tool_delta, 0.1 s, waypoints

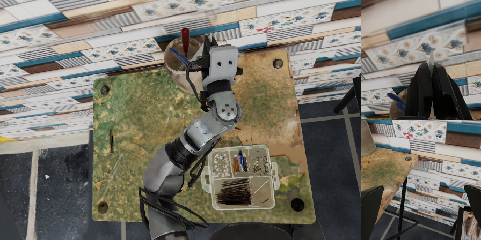R 267 678 101, -41 28 87, 91 6 42, 82. L -86 566 318, -16 6 99, 94 32 13, 2. Camera 870, -25 94 25, 97 25 0

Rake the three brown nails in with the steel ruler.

R500500500500500500500 L480499508500501500498
